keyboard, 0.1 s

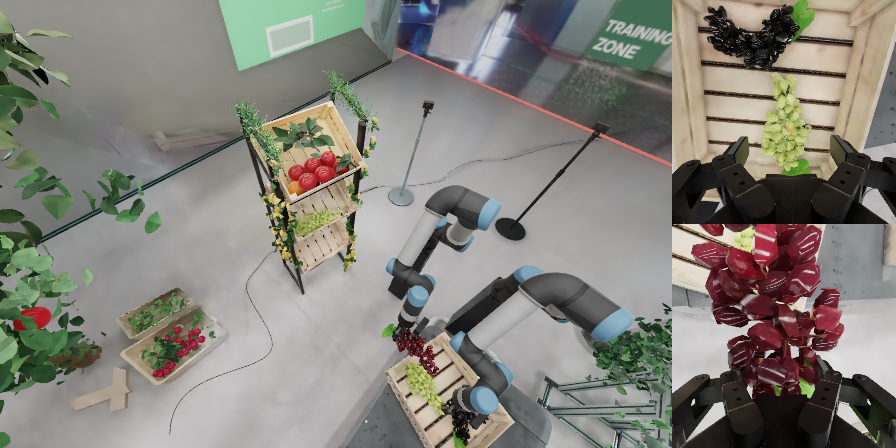R 298 1229 287, -13 94 -30, -69 -31 -65, 61. L 498 1307 43, -3 100 4, -82 0 -57, 85. Camera 1559, 0 79 61, 100 0 0

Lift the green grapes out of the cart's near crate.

R> a10 f3 w13 e6 l1 x40 L> f16
